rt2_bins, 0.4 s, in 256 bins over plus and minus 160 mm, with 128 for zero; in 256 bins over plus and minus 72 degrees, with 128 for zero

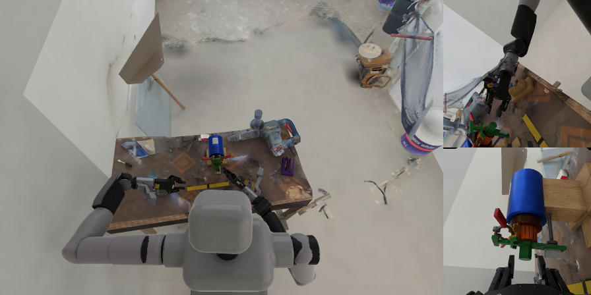R 434 12 137, 71 70 -2, 3 -5 -100, 34. L 333 218 199, 11 -90 -42, -63 26 -73, 21. Camera -120 -3 1292, 52 3 -85, 1 -100 -3

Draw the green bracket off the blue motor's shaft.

0 126 132 127 129 128 127 131 129 129 130 129 127 127 175
